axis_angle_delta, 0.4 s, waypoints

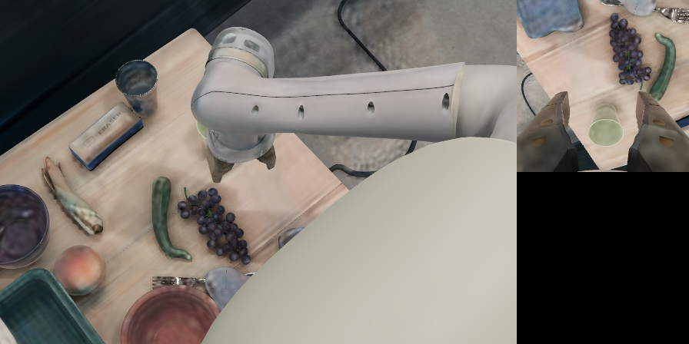R 497 -229 181, 0 0 -100, 45 89 0, 84. Camera 118 85 1266, 30 -27 -91, -68 -74 0

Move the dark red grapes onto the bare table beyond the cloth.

position: -0.2 -1.1 0.2; rotation: 0.01 -0.13 -0.99 0.3; gripper: 8.5
